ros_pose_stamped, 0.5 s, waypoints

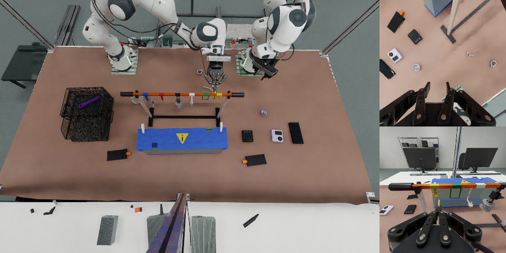R 396 169 286, 88 -1 -48, -2 -100 -2, 4. L 292 438 279, 1 1 -100, -65 -76 -1, 48. Camera 868 27 1050, -31 0 -95, -1 100 0
right_pose: {position: {x: 0.3958, y: 0.1690, z: 0.2862}, orientation: {x: -0.859, y: 0.013, z: -0.511, w: 0.004}}
right_gripper: {position: 0.0044}
left_pose: {position: {x: 0.2923, y: 0.4377, z: 0.2791}, orientation: {x: -0.938, y: 0.348, z: -0.003, w: 0.004}}
left_gripper: {position: 0.0484}

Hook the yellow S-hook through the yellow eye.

right_pose: {position: {x: 0.3921, y: 0.1827, z: 0.2798}, orientation: {x: -0.851, y: -0.006, z: -0.525, w: 0.004}}
right_gripper: {position: 0.0000}
left_pose: {position: {x: 0.2922, y: 0.4364, z: 0.2790}, orientation: {x: -0.938, y: 0.345, z: -0.003, w: -0.004}}
left_gripper: {position: 0.0488}
